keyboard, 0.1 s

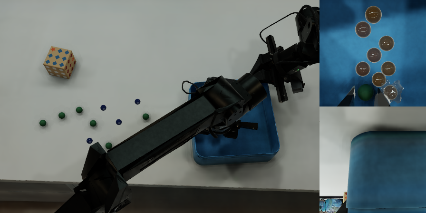R 199 817 429, -66 75 -4, 6 -1 -100, 3. L 117 851 320, 6 98 19, 98 -2 -18, 22. Camera 872, -2 91 40, 100 2 0

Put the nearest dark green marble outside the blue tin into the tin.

R> x3 L> a4 r14 w1 x1
